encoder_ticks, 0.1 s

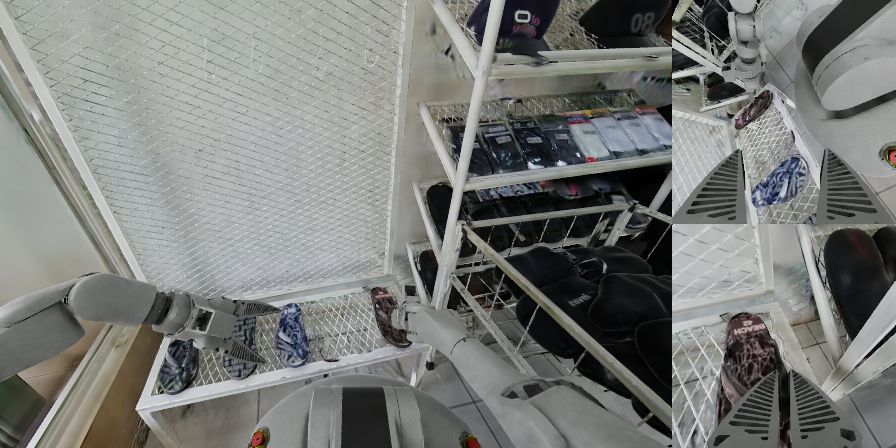R joints -47 -3 -21 -52 25 -27 -21, 542 -159 38, 69 -5 -73, -6 -100 2, 11. L joints 100 67 -15 -115 3 -14 -53, 278 218 276, 36 -57 -74, -81 21 -55, 101. Base. Camera -127 24 814, 86 5 -51, 4 -100 -4
1510,2017,1806,1455,2336,1739,1814,11,3181,2810,1878,737,2081,1885,1446,101,0,0,2048

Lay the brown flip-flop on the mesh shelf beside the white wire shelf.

1511,2018,1804,1455,2334,1737,1816,0,3181,2810,1878,737,2081,1885,1446,102,0,0,2048
